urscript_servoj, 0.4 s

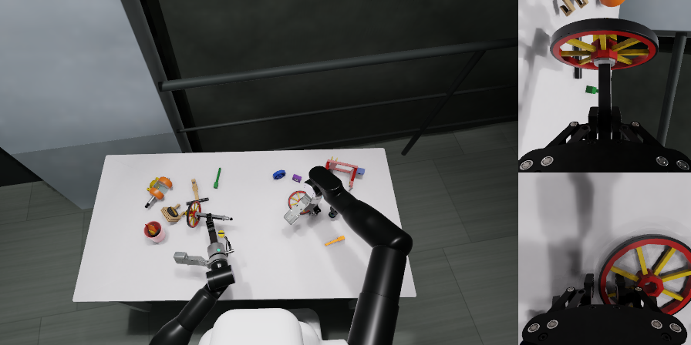R joints 85 25 -115 -55 7 -11 58, 519 -226 20, 1 0 -100, 80 61 1, 22. L joints -1 24 39 -112 -96 -55 34, 476 157 105, 91 21 -36, 34 11 93, 12. Camera 50 -2 1277, 46 -3 -89, -6 -100 0
servoj([1.4878, 0.4395, -2.0154, -0.9590, 0.1203, -0.1945, 1.0120]) # right
rq_move(170) # right
servoj([-0.0246, 0.4161, 0.6835, -1.9507, -1.6811, -0.9545, 0.5905]) # left
rq_move(210) # left

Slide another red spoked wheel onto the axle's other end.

servoj([1.4840, 0.4382, -2.0172, -0.9562, 0.1190, -0.1887, 1.0099]) # right
rq_move(255) # right
rq_move(255) # left
